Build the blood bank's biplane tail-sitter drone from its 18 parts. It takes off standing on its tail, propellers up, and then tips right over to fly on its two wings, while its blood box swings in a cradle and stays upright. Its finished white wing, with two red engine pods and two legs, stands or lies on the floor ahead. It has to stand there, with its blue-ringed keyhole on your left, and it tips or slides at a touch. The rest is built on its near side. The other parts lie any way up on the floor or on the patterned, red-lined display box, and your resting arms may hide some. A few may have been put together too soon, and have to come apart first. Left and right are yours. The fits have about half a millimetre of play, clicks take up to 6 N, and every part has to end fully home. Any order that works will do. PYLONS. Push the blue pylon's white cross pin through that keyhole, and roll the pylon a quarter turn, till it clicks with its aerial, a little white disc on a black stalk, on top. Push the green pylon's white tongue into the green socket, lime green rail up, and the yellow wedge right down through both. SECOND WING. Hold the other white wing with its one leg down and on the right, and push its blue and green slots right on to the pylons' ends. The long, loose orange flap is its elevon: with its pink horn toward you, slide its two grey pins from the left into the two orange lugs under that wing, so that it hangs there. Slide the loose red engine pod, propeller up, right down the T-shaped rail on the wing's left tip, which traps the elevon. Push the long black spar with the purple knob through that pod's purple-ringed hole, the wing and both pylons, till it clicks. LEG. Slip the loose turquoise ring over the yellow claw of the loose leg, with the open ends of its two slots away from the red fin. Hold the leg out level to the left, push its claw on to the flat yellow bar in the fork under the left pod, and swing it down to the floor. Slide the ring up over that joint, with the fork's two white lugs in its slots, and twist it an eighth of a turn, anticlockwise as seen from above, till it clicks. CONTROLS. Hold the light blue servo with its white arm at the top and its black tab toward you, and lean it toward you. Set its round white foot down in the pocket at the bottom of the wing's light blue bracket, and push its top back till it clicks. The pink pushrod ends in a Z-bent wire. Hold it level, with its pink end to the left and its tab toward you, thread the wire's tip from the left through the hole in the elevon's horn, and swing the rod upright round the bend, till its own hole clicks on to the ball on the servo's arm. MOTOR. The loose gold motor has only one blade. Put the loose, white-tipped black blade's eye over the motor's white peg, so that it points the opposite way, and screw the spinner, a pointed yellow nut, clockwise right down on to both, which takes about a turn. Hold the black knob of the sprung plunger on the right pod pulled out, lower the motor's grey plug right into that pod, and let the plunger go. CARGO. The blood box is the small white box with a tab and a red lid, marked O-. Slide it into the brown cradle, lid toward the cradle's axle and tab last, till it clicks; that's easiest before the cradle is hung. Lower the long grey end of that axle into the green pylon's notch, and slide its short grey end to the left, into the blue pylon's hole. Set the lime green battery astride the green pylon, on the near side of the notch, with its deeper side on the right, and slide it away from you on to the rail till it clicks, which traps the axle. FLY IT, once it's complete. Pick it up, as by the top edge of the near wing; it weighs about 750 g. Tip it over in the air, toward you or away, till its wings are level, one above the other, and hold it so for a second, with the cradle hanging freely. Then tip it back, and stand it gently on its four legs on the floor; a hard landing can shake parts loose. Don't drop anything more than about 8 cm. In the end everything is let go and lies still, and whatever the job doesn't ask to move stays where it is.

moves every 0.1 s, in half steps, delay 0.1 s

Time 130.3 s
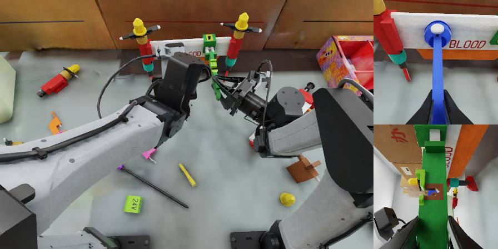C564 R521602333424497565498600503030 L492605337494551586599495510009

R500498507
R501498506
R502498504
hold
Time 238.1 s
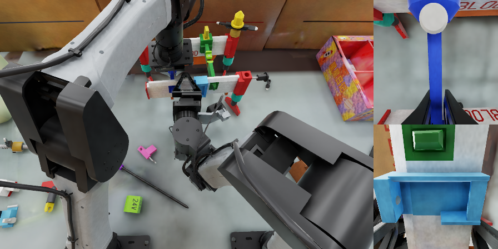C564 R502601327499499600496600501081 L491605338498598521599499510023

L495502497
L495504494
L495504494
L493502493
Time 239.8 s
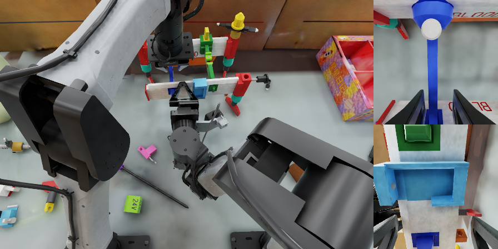C564 R500605322496502600499600498081 L491599338499597522599499511032

R518430467506506509500 L432478475490512515500
R521432470504506505500 L410484471488518521500
R519452477 L411482474491520520500
R520464475 L408478468491524520500
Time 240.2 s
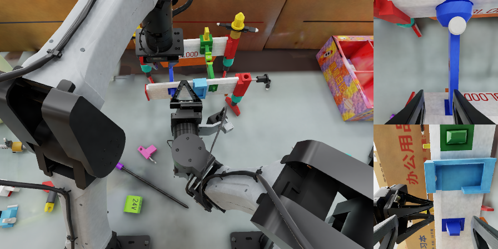C564 R501594316497498600495600502081 L482597336493598518600505507032

R521468473495504497500 L409468463491528520500
R523462470 L407462459491530520500
R526460469 L402462456489530519500
R527466468 L403466450486532520500
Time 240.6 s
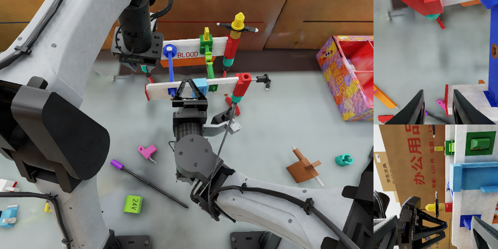C564 R503587313497498600494600502081 L469595333486598514599515496032

R527474468495502497500 L407470448486532520500
R528478471496502495500 L411470445485532519495
R530480475495504494500 L412470441483532517495
R530482477496504492500 L418470443481530516500
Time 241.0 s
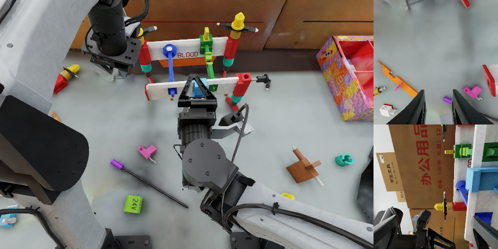C564 R506581309497498600494600502081 L456592327478597508596523482029

R532490503492508480500 L416492449478532514500
R535498530489512470500 L417512459475532514500
R529502539488512468500 L428522467476530513500
R530492548490510469500 L430530478479528510500
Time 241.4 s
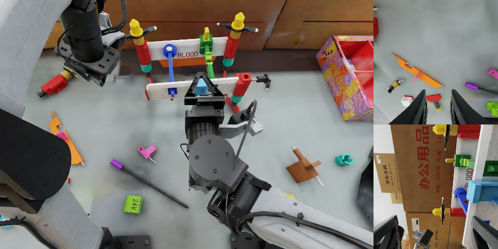C564 R511579310501501600503600499082 L443593320471596500591527467028

R527492548490508466500 L433536485480530508500
R531492551487508466500 L431540486480528508500
R533492550485506465500 L431548484477528506500
R536492550485506465500 L431554481475528504500
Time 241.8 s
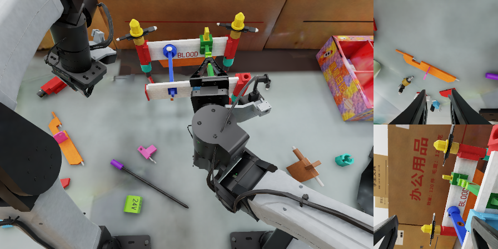C564 R516578318509506599518598492082 L433599317467594492585526454028

R535496544484504467500 L436556480473526503500
R540498545482504466500 L435560474472526502500
R544496545481504465500 L436562470470528501500
R545492544483504469500 L440558468471526499500
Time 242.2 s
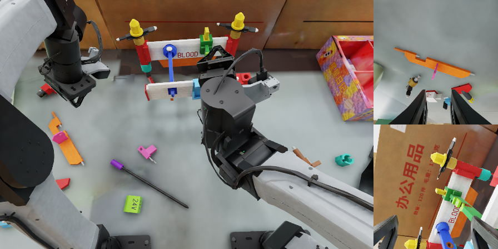C564 R522578326514513598533593483082 L423608314463592484579521442028

R550492540480504469500 L439558465471526497500
R554494538479504471500 L440560460469526495500
R554494535481504472500 L445556459470524494500
R559496534478502472500 L453550460473522493500
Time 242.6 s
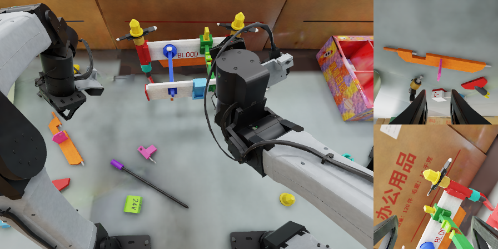C564 R531578333521520596545585473082 L414616309462589475572512432028

R566498534475502470500 L460544463476520493500
R552494527480502476500 L473532469482516495500
R554502528479500478500 L483520479486512495500
R557514527477500477500 L491512484491508496500
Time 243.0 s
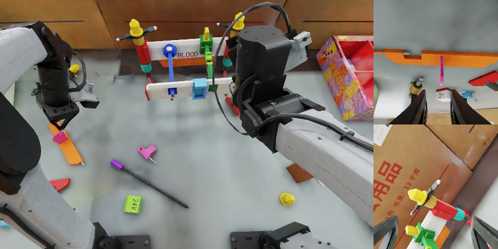C564 R541578339527527592554575462082 L408622305461587469567504426028

R566518534477500477500 L496508485493506495500
R571516530478502480500 L496508485495504497500
R560510525481500482500 L497508483495502497500
R551504521486498485500 L497508483495500497500
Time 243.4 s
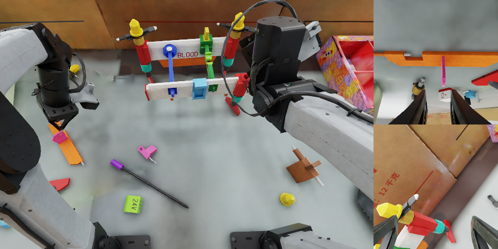C564 R552584344533537587561562451082 L408622305460587469565503424028

R542500517489498488500 L498504486
R530494513494498491500 L499500492
R522490513495498494500 L501498496
R521486512496500495500 L503498500
